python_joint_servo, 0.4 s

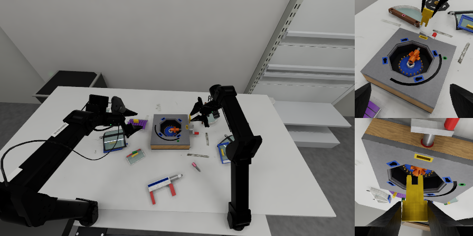R joints 10 135 140 -87 -42 89, 441 -118 148, 3 68 -73, -96 -18 -20, 29. L joints -8 80 75 -37 40 35, 354 144 215, 43 -73 -54, -86 -51 0, 87. Camera -59 -33 739, 64 -1 -77, 2 -100 3
right.servo_j([0.181, 2.355, 2.448, -1.524, -0.738, 1.556])
right.gripper.move(0.029)
left.servo_j([-0.148, 1.396, 1.302, -0.649, 0.706, 0.606])
left.gripper.move(0.087)

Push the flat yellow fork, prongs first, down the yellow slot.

right.servo_j([0.201, 2.455, 2.573, -1.601, -0.729, 1.761])
right.gripper.move(0.000)
left.gripper.move(0.088)
